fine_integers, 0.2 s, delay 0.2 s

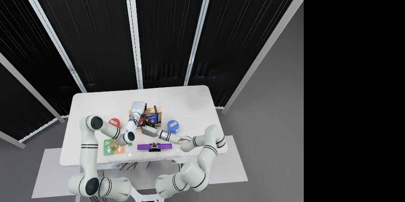R 417 -32 167, 83 4 -55, -5 100 0, 9, tips -14 100 103, -31 111 131, -29 87 77, -41 86 60, -60 81 55. L 463 -22 219, 5 -55 -83, 95 -22 21, 32, tips 17 93 114, 42 119 139, 36 84 80, 49 85 63, 64 81 53. Camera -121 -46 1233, 55 -2 -83, -6 -100 -1
41659,-3229,16682,-500,21562,241,900,-1367,9998,10271,-3129,11118,13063,-2859,8679,7740,-4086,8594,6002,-5988,8072,5452,46323,-2247,21869,20870,15657,-4104,3175,1739,9285,11378,4193,11867,13858,3552,8422,8037,4855,8526,6330,6422,8119,5330

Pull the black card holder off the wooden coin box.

40793,-2600,16122,-711,21668,373,0,-1375,9990,10295,-3130,11123,13065,-2859,8679,7740,-4086,8594,6002,-5989,8071,5453,46623,-1483,21309,20849,15911,-4081,2911,1750,9267,11406,4196,11899,13867,3552,8422,8037,4855,8526,6330,6421,8120,5328
